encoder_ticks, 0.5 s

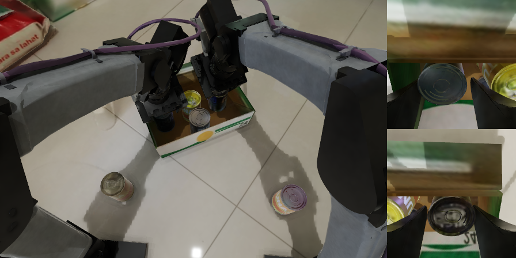R joints 28 120 93 -38 0 1, 415 -9 73, 38 20 -90, 46 -89 0, 59. L joints -22 100 68 -41 -17 -47, 339 124 73, 37 18 -91, 47 -88 2, 61. Camera 50 4 577, 44 7 -90, 8 -100 -4
2366,3408,3110,1613,2050,2055,59,1800,3186,2824,1582,1850,1513,61

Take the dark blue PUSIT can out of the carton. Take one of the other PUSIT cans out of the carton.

2364,3411,3192,1531,2034,2055,40,1805,3177,2890,1510,1852,1518,40
